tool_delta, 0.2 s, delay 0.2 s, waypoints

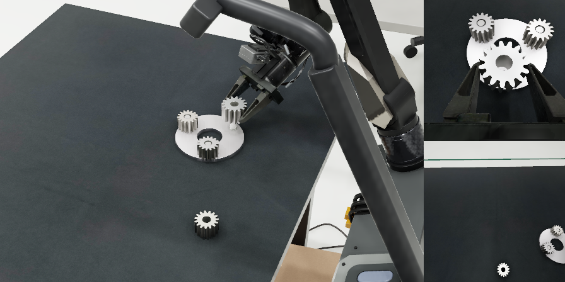R 44 786 1014, -70 50 -51, -58 1 81, 50. Camera 841, 0 65 76, 100 0 0

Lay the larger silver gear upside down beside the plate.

R503502498499502498459
